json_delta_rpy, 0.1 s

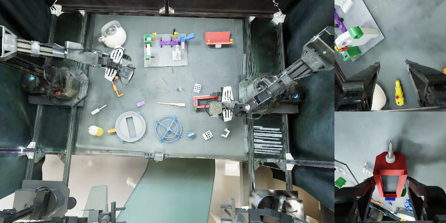R -52 -234 48, 28 54 -79, -91 -11 -39, 52. L 98 170 83, 25 -41 -88, -82 39 -42, 48. Camera -291 -28 1016, 18 0 -98, 4 -100 0

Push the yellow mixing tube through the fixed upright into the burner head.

{"right": {"grip": 0.17}, "left": {"position": {"x": 7.9, "y": 13.5, "z": -1.2}, "rotation": {"roll": 0.5, "pitch": 0.8, "yaw": 0.3}, "grip": 0.76}}
